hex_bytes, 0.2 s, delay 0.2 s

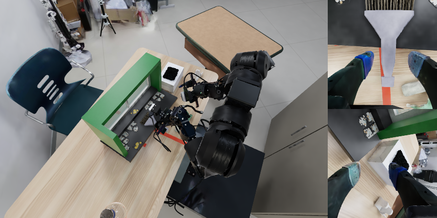R 86 742 534, -69 60 41, -24 -72 65, 36. L -24 816 391, -44 86 26, 52 0 86, 47. Camera 902, 0 87 50, 100 0 0

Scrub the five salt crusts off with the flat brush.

8008008008008008009C88027FA8478027F98008BC
